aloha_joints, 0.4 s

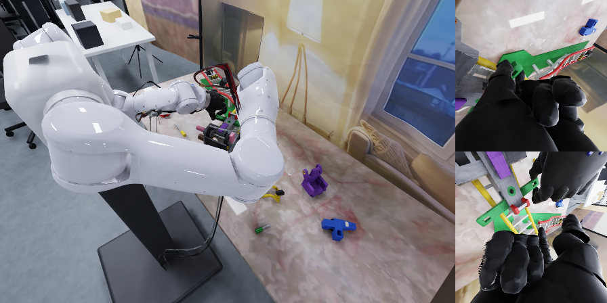R joints -21 -54 16 -88 32 40 22, 506 23 273, -24 93 -29, -65 6 75, 39, tips -21 -126 181, -18 -177 185, -18 -134 104, -4 -136 98, 14 -135 95. L joints 71 -76 -43 -111 114 25 -80, 436 70 171, 10 -23 -97, 91 42 0, 14, tips 16 141 191, 14 167 179, 1 131 108, 14 131 99, 30 132 94. Camera 39 -550 773, 39 54 -75, 81 -59 0
[1.236, -1.328, -0.745, -1.940, 1.983, 0.432, -1.389, 0.15, 0.016, 0.141, 0.191, 0.014, 0.167, 0.179, 0.001, 0.131, 0.108, 0.014, 0.131, 0.099, 0.030, 0.132, 0.094, -0.363, -0.944, 0.272, -1.539, 0.558, 0.705, 0.386, 0.40, -0.021, -0.126, 0.181, -0.018, -0.177, 0.185, -0.018, -0.134, 0.104, -0.004, -0.136, 0.098, 0.014, -0.135, 0.095]

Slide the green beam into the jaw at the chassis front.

[1.297, -1.294, -0.756, -2.006, 1.937, 0.376, -1.320, 0.00, 0.016, 0.142, 0.191, 0.013, 0.167, 0.180, 0.001, 0.131, 0.108, 0.014, 0.131, 0.099, 0.030, 0.132, 0.094, -0.363, -0.944, 0.272, -1.539, 0.558, 0.705, 0.385, 0.43, -0.021, -0.126, 0.181, -0.017, -0.177, 0.185, -0.018, -0.134, 0.104, -0.004, -0.136, 0.098, 0.014, -0.135, 0.095]
